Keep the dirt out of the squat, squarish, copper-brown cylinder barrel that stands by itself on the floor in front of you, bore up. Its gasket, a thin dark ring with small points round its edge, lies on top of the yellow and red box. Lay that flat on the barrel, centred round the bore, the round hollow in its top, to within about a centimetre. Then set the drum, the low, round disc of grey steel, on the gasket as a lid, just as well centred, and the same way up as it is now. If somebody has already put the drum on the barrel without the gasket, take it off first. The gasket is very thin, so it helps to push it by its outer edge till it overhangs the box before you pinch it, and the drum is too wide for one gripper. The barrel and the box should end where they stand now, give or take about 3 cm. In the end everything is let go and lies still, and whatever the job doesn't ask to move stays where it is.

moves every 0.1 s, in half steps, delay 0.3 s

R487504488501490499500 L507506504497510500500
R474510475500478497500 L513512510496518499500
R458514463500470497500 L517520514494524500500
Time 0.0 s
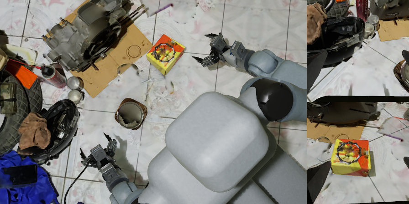C581 R534878371432561541552500586101e644785289 L433875277452558566582504557102e518800157

R453518457501468496500 L521524515494526500500
R461514465500478497500 L517520511497520500500
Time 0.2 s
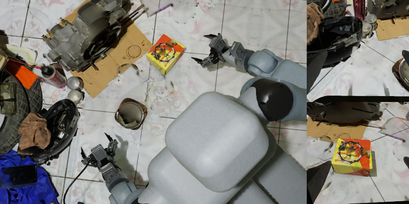C581 R533878369430561538547500588101e644785291 L435875278455559567585504553102e516800156

R461514465500478497500 L516518512497522500500e450502488
R453520454500470494500 L523524517494526500500
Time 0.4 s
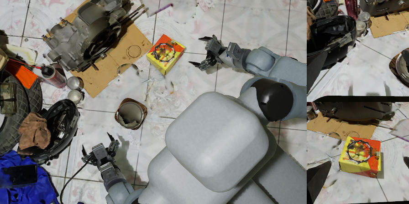C581 R528880365427562530537499593101e644785296 L437877280461560570589504545102e511801155

R460514464501476496500 L516520512494520500500
R461514465500476497500 L520520514496520499500
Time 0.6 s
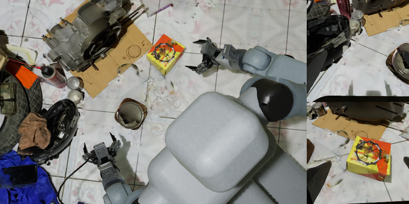C581 R524881362426563524530498596101e643786300 L439879281467561572592505538102e506801154

R454518456500470497500 L523524514496526499500
R461514468501476496500 L517520511494520500500
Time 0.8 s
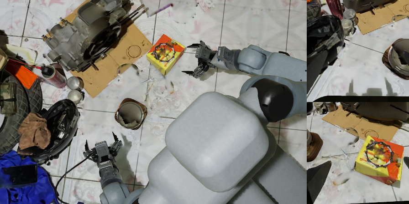C581 R519883357425564517520497598101e642787305 L441881283473562574595505530102e501801153

R461514465501476496500 L516520512494520500500
R454518456501470496500 L524522518496526499500
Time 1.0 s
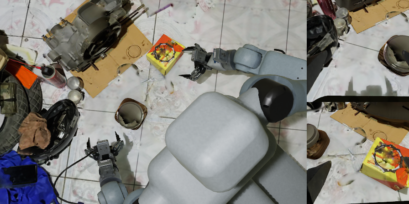C581 R515885353424565510510497599101e641789309 L443883284480563575597505522102e496802153

R461514465500478497500 L514520511496520501500
R463514467500478497500 L516520512496520501500
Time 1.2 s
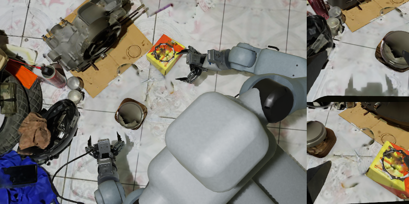C581 R511886349425566503502497600101e639791313 L445885285485565575599505515102e491803153

R455520457501470496500 L524524515496526499500
R460514467500476497500 L513520512497522500500
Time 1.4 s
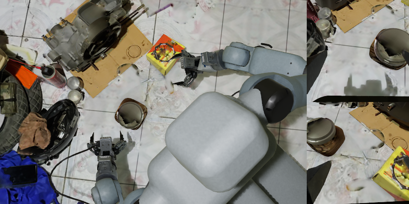C581 R507888345425567496492496600101e636794317 L447887287492566575600505506102e486804154

R461514468500478497500 L513522512494520500500
R455520457501472496500 L523526514494526500500
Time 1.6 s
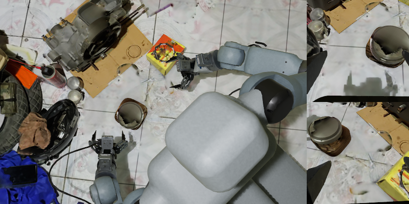C581 R503889341427568489482497598101e633797320 L450889289498567574600505498102e482804155

R458514465500476497500 L516520512497520500500
R458516468500476497500 L513522510496520499500
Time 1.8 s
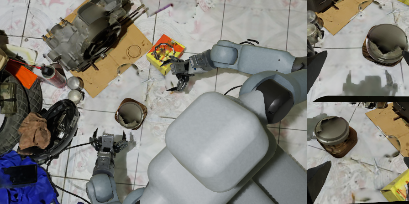C581 R499891337429568483474497596101e629800323 L451891290504568573599505490102e478806156

R457524461501472496500 L519528512494526500500
R461518465500478497500 L509522511496520501500
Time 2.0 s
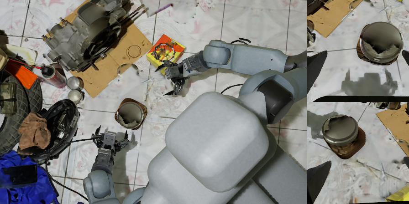C581 R494892333432569476464497593101e625804326 L454893291511569572598505481102e473807158

R461520468501476496500 L511524508496520499500
R457526461501470496500 L516530510494526500500
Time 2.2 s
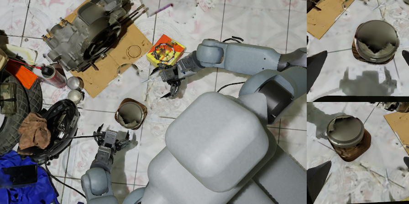C581 R490894329436570470456497590101e620807329 L456896293517570570596504473102e470808161

R461518468500478497500 L507526510496520501500
R471526478500482497500 L504524507497516500500
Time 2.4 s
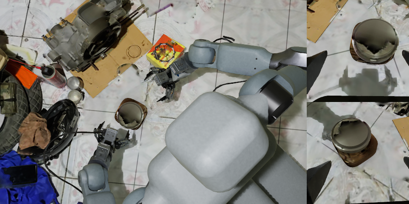C581 R487896325439571465448497585101e614811331 L457898294522571567594503466102e466810164

R476530479501480496500 L506524503496516499500
R477526481500482497500 L503522503497514500500
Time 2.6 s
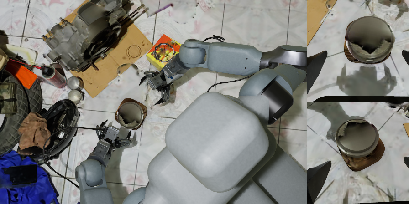C581 R482898321444572459440498580101e608815333 L459900295528572564591503458102e462812167

R481520485501486499500 L503518506497512500500
R488520489501490499500 L504516501497510500500
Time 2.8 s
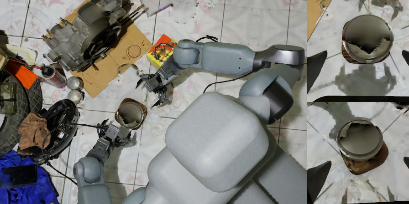C581 R480901319448573456434498575101e603817335 L460903295532573561588502452102e460813169

R490516490500490497500 L503510503499508501500
R494514494500492497500 L503510500499508499500
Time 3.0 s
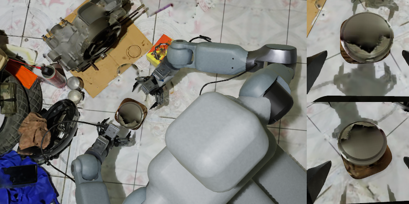C581 R477903317451573453430499571101e598819336 L460905295535573559585501448102e458814172

R493512496500492500500 L503508503499508499500
R494512494501492499500 L500510503499508501500
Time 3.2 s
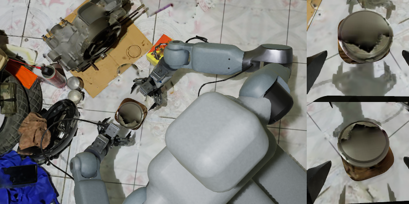C581 R476905315453574451427499568101e596820336 L460906296536574557584501445102e457814173

R493512493500492497500 L503508503500508500500
R493510493499492499500 L503508500499506499500
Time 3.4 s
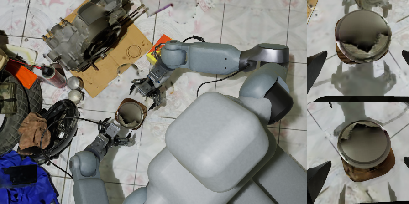C581 R475906315455574450425499566101e593820337 L461907296538574555582501443102e456815175

R496508499 L500506500
R501504501
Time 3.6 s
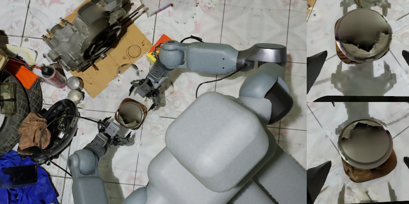C581 R475907314457574449423499564101e591821337 L461908296540574554580501440102e455815176

hold
hold
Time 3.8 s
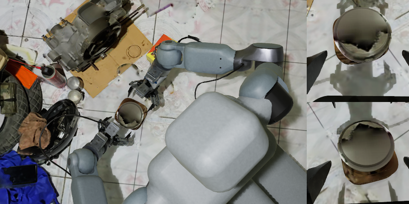C581 R474908313458574447422500562101e589822337 L461908296541574553579500439102e454816177

hold
R499512499 L501512504
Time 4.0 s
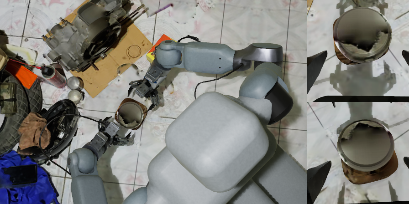C581 R474908313458574447422500562101e589822338 L461908296541574553579500439102e454816177

R496526499 L502524507
R493544496 L506542511
R490556493 L506556514
R491550492 L509550511
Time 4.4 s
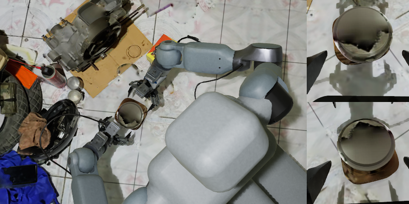C581 R474910313458574447421500562101e588822337 L461910297541574553579500439102e455817178

R494536492 L506538508
R493522493 L504522510
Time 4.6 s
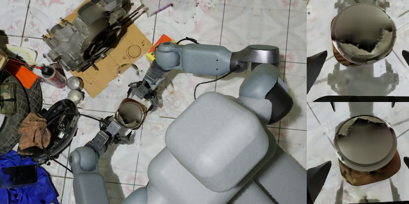C581 R473914313458574447421500562101e586823336 L462914298541574553579500438102e456819181

R491512489 L507510513
R493506493500500500493 L504504510500500500493
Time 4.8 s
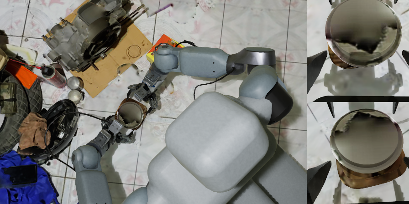C581 R472919311458574447421500562101e583825335 L463919299541574553579500438102e457821183

R496502499500500500493 L501502504500500500493
R497500500501500499486 L499500501500500500486
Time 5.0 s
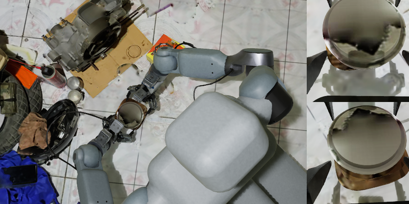C581 R471921311459574447421500562101e582825334 L464921300541574553579500438102e457822185

R496498496500500500486 L500498503500500500486
R490488487500500500486 L506490511500500500493
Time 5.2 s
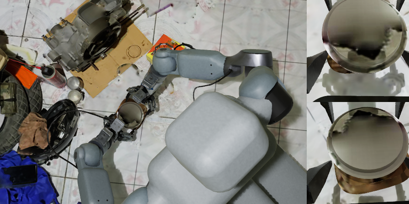C581 R471921310459574447421500562098e582826334 L464921301542574553579500438100e457822185

R484478479500500500493 L513480518500500500493
R486464480500498503493 L512464517501500501493
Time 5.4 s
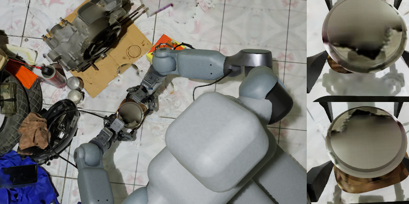C581 R471921310459574447422500562096e581826334 L464921301542574553579500438099e457822186

R487450482499498504493 L510450515
R486460483496498504490 L512460517506502497490
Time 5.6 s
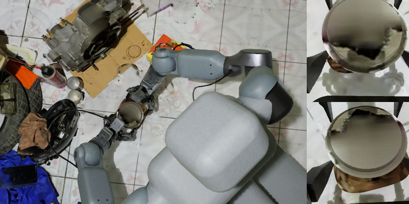C581 R471921310460576448422501562095e582826334 L464921301541575552579499439099e457822185

R487476482496498504490 L512476517506502497490
R487484482496498504490 L513484515
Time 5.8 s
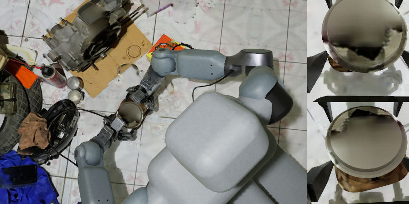C581 R471919310460576449422500562095e582825334 L464919301540576551579499439099e457822185

R487484482496498504490 L512484514
R487484482496498504490 L512484514
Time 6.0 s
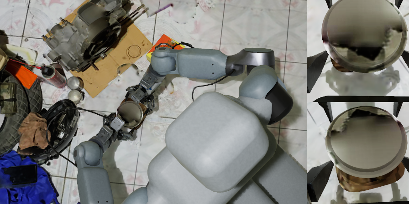C581 R470917310460576449422500562095e583825335 L464917301540576551579499439099e457821184

R488484480496498504490 L513484515
R488486480 L513484515
R487484482 L513484515
R501482473 L526482505
R515480464 L538480495
R534482447 L558480481
R544482440 L569482472
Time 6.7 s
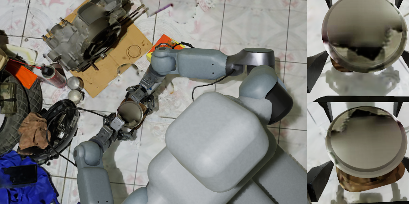C581 R471917310460576449422500562095e584825334 L464917301540576551579499439099e457821183

R532484450 L555482483
R530484451 L555484483
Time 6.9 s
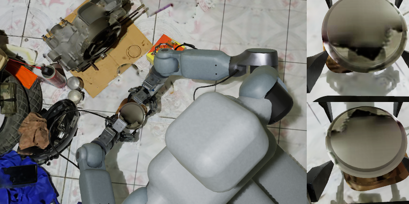C581 R474916308460576449422500562095e587824334 L468916299540576551579499439099e458820181

R539484448 L562482479
R547486440 L570484473
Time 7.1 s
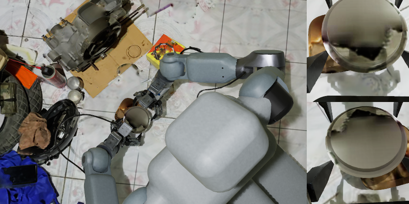C581 R480916304460576449422501562095e592823332 L473916294540576551579499439099e460818177

R546492441 L570490473
R546496441 L570496473
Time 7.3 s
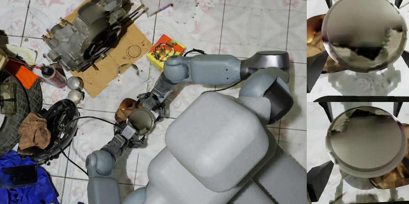C581 R483916301459576449422500562095e596822331 L477916292540576551579500439099e462817174

R544500443 L569498475
R530516451 L553514485
